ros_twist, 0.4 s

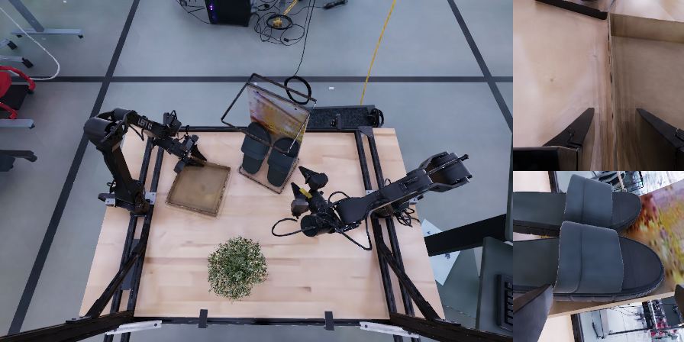R 60 -120 193, 87 46 -17, 29 -20 94, 79. L 200 243 18, -28 -81 -51, -96 24 15, 25. Camera -251 4 931, 41 1 -91, 1 -100 -1

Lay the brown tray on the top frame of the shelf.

right_twist: {linear: {x: 0.000, y: 0.000, z: 0.000}, angular: {x: 0.00, y: 0.00, z: 0.00}}
right_gripper: {position: 0.079}
left_twist: {linear: {x: 0.000, y: -0.001, z: 0.000}, angular: {x: 0.01, y: 0.01, z: 0.00}}
left_gripper: {position: 0.011}
